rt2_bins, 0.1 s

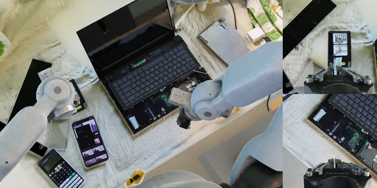R 264 -245 64, 14 11 -98, 61 -79 0, 4. L 501 39 69, 17 -2 -98, -11 -99 0, 8. Camera 101 11 1225, 25 -17 -95, -55 -83 0

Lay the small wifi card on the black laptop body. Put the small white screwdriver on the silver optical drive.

0 132 118 130 128 128 128 255 124 122 128 128 128 122 241
